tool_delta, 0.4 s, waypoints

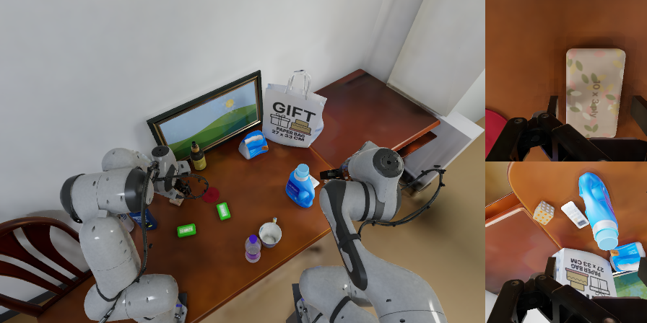R 309 826 510, -2 89 46, -100 2 -6, 89. L -342 1197 651, 0 100 0, -92 0 40, 80. Camera 1222, -2 82 57, 100 3 0

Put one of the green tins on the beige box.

L561442451497510547499
